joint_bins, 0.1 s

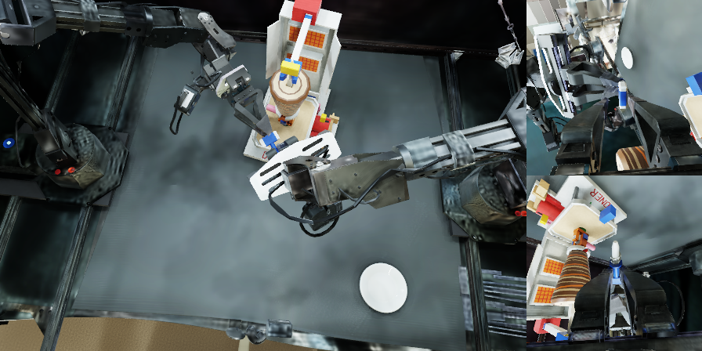R joints 17 17 -9 -38 78 -102, -11 17 201, 55 27 -79, -57 81 -11, 7. L joints 31 5 25 -74 72 -147, 21 41 215, -73 -58 -37, 37 13 -92, 23. Camera -305 21 802, 38 2 -93, 9 -100 1

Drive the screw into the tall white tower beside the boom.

128 128 127 128 129 127 0 127 128 128 128 127 128 86
